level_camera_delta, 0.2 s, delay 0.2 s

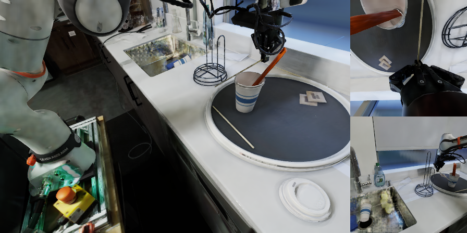R 285 327 611, 10 100 1, -40 3 92, 4. Camera 464, -11 68 73, 99 16 0

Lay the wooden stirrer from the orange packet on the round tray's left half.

R509562510500494510496
